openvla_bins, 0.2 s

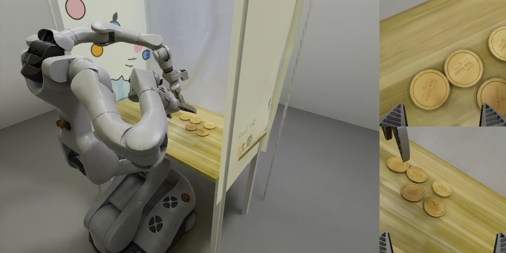R -34 -59 1126, 43 23 87, 90 -17 -40, 119. L -48 -130 1455, 28 73 62, 42 49 -76, 87. Camera 766, 1 -85 -53

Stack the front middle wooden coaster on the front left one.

128 128 128 128 128 128 253 147 155 90 127 144 136 189
